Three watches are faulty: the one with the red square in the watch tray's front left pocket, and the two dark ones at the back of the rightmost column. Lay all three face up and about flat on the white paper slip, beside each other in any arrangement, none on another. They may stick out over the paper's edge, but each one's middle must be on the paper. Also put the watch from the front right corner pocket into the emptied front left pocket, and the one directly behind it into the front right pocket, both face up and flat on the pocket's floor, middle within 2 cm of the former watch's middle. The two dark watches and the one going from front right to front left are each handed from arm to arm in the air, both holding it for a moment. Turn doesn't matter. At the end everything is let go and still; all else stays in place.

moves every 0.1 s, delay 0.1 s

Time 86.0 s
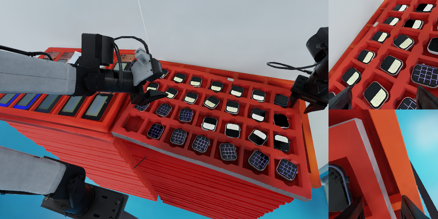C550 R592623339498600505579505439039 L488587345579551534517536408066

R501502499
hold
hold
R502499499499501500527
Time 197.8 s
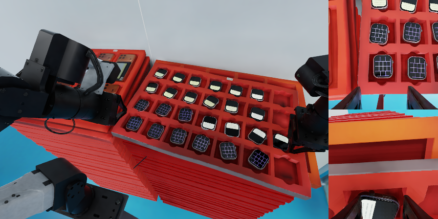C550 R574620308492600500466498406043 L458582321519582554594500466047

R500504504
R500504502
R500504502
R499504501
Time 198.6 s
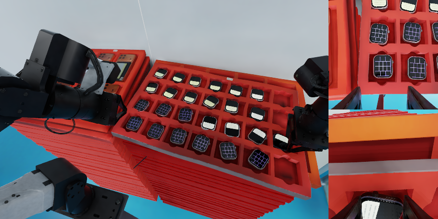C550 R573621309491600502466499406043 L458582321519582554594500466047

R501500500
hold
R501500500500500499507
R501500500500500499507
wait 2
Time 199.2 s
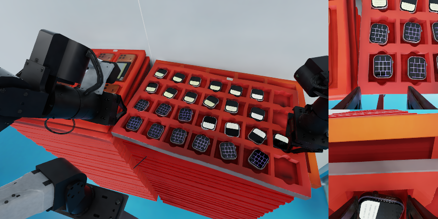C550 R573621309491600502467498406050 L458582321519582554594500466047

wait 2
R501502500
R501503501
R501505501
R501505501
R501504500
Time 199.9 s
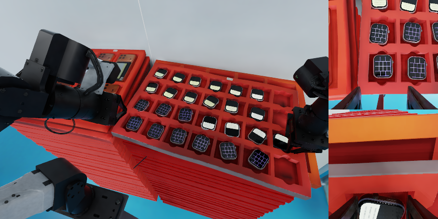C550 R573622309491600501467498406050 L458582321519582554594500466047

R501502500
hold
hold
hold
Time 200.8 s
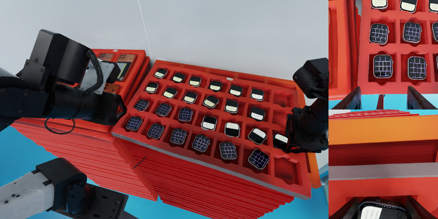C550 R574622309492600502467499406051 L458582321519582554594500466047

hold
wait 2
R497499500
R495499501
R494499501
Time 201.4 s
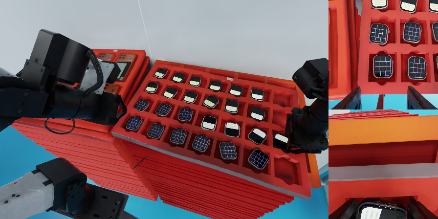C550 R574622309492600501467498406051 L458582321519582554594500466047

R494500502
R494500502
R494500502
R494500503
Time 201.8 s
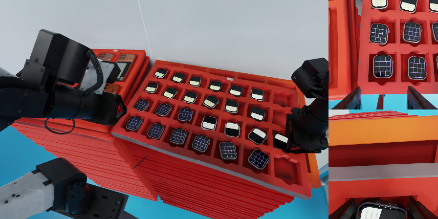C550 R574622309493600500466498406051 L458582321519582554594500466047

R494500503
R494500502501500501487
R495500502502500501487
R496500503502500501492
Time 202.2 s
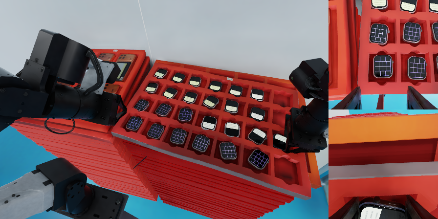C550 R573623309494600500466498406047 L458582321519582554594500466047

R497500503502500502492
R497500503502500502492
R500500500500500500490
R500500500
hold
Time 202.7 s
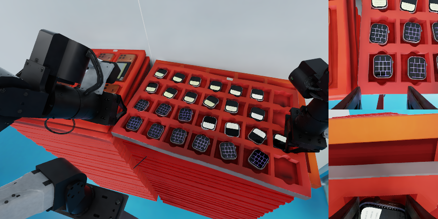C550 R573623309494600500466498406047 L458582321519582554594500466047

hold
R500500501500500500514
R500500501500500500505
hold
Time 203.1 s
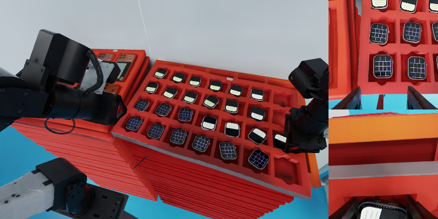C550 R573623309494600500466498406051 L458582321519582554594500466047

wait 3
R499500500501500501500
R497499501502500502500
R496499501
R495499501
R496500500
R496500500
R496500500501500502488
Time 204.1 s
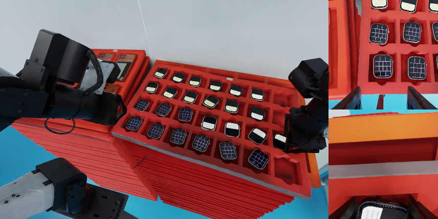C550 R573623309494600500466498406051 L458582321519582554594500466047

R496500500501500502488
R497499501502500502491
R497499501502500502491
R497499501501500502492
R500500500500500500490
hold
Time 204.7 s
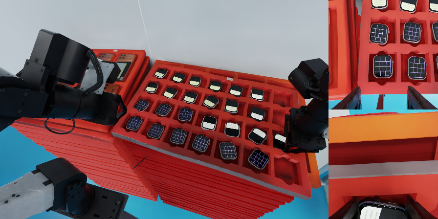C550 R573623309494600500466498406048 L458582321519582554594500466047

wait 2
R501494499
R502489498501500502490
R502480499
R501472500
R501466500
R502462501
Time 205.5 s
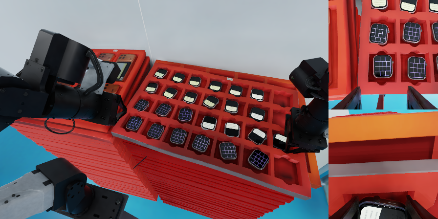C550 R573621308493600500466497406048 L458582321519582554594500466047

R500467497502499501490
R499474492502498501490
R497483473502495499490
R496490455500493497490
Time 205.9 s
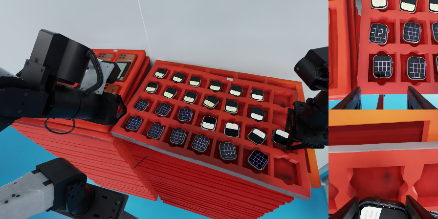C550 R570614308489599502467498406048 L458582321519582554594500466047

R496495445499492496490
R496496452501493496490
R502502471502496497490
R506508487502499497490
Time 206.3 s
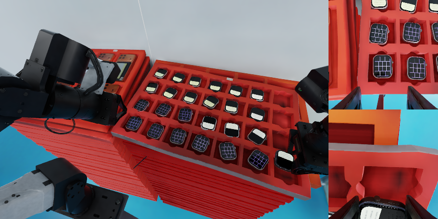C550 R565614289489599499477496403048 L458582321519582554594500466047

R509506500502501497490
R509502503502501496490
R509501502501501496490
R510501499500501496490
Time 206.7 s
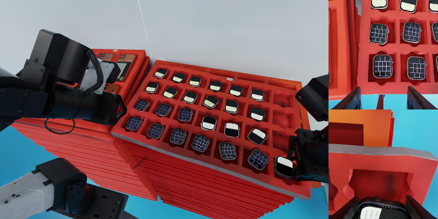C550 R565616290488599501478498403048 L458582321519582554594500466047

R510501498500502496490
R510501497499501496490
R510500498499501496490
R508499499500501496490
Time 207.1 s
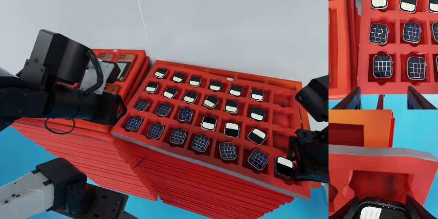C550 R565616290489599501477498403048 L458582321519582554594500466047

R506499498500501497490
R505499499
R503499499
hold
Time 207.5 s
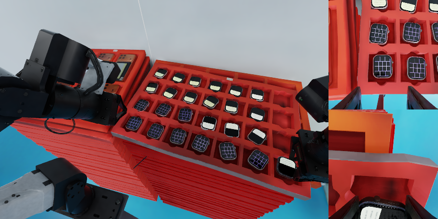C550 R567616289491600501477499403048 L458582321519582554594500466047

hold
hold
hold
hold
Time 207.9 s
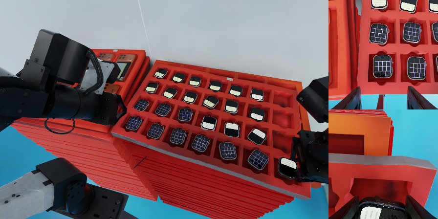C550 R567616289492600501477499403048 L458582321519582554594500466047

hold
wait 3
R498503501
R497506501
R497509502
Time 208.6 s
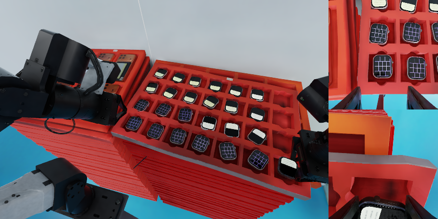C550 R567616289492600501476499403048 L458582321519582554594500466047

R497511502
R498513503
R498515502
R498515502
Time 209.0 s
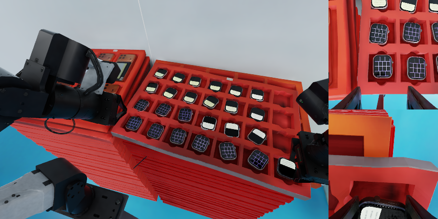C550 R567618289491600502476499403047 L458582321519582554594500466047

R498514502
R498511502
R498508503
R498506502
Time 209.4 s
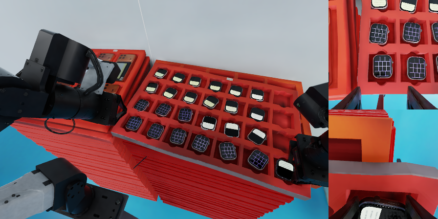C550 R567620289491600502476500403047 L458582321519582554594500466047

R498505501
R498505501
R498505500
R498504500
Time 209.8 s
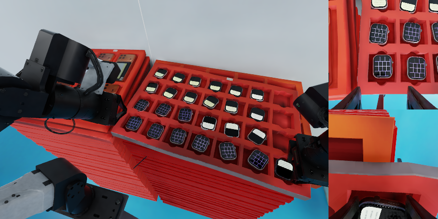C550 R567621289491600502475500403047 L458582321519582554594500466047

R498502501
hold
hold
hold
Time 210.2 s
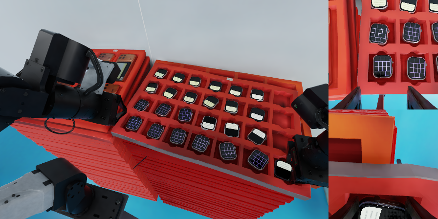C550 R567622289491600501476499403047 L458582321519582554594500466047

hold
R499500501500499500514
R499500500500499500505
hold
hold
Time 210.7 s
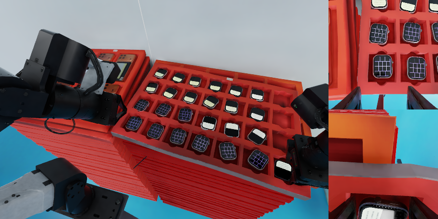C550 R567622290492600502476500403054 L458582321519582554594500466047

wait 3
R501491500
R501483500
R501472500
R501463500
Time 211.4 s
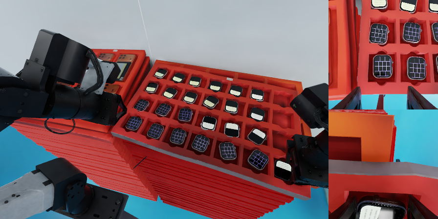C550 R566620289492600500476498403052 L458582321519582554594500466047

R501462501
R502465499
R502460496
R503451495
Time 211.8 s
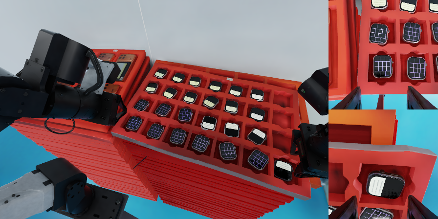C550 R566610290491600501476499403052 L458582321519582554594500466047

R502450496
R503455494
R504473491497500499500
R504486490496500499500
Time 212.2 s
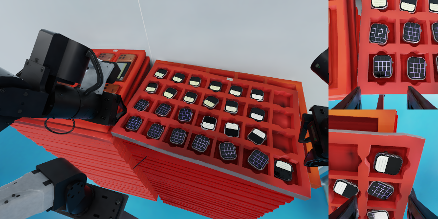C550 R566597292491600503476501403052 L458582321519582554594500466047

R503492493
R502493497
R501493500
R501493502
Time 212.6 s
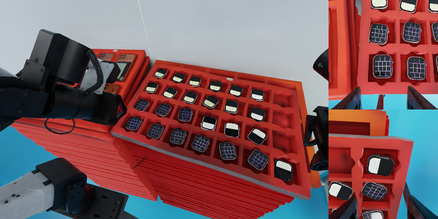C550 R566596289492600499476497403052 L458582321519582554594500466047

R501494502
R501495501
R500497500
R500498501
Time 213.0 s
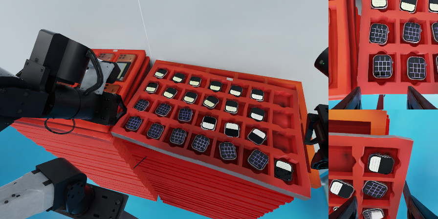C550 R566595289492600500476498403052 L458582321519582554594500466047

hold
hold
hold
hold
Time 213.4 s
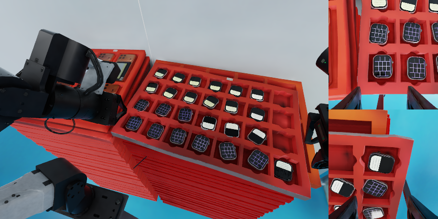C550 R566594290491600500477498403052 L458582321519582554594500466047

hold
hold
hold
hold
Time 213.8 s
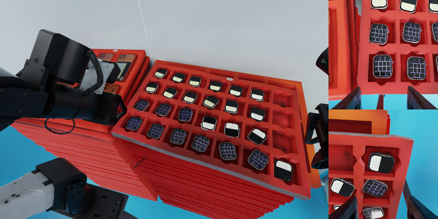C550 R566594290491600500477498403052 L458582321519582554594500466047

hold
hold
hold
hold
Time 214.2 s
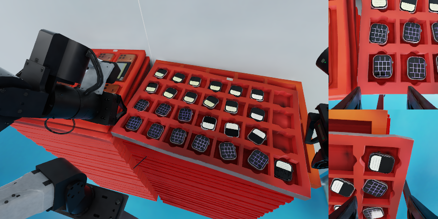C550 R566594290491600500477498403052 L458582321519582554594500466047

hold
hold
hold
hold
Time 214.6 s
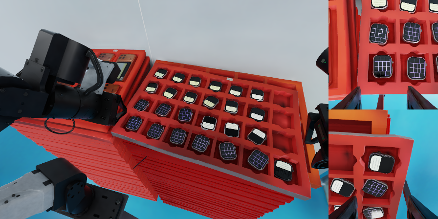C550 R566594290491600500477498403052 L458582321519582554594500466047

done
